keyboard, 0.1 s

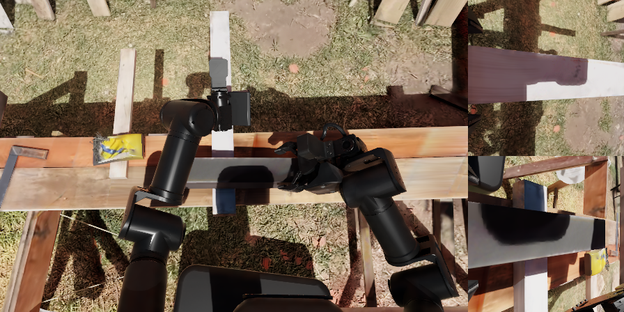R 114 923 282, -79 61 -3, -3 1 100, 92. L -38 979 509, -3 83 55, 100 1 4, 85. Camera 1014, 0 94 33, 100 0 0

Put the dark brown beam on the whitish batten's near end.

R> d9 r16 w1 L> a1 r19 s9
